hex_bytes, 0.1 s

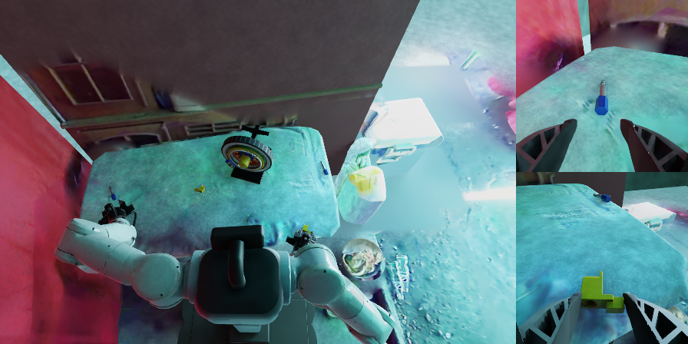R 216 1309 452, 28 52 81, 95 -1 -33, 42. L -640 1277 567, -45 48 76, 86 0 51, 45. Camera 1320, 0 86 50, 100 0 0

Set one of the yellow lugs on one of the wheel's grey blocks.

7FE80080480A804810AFF800800800800800800736
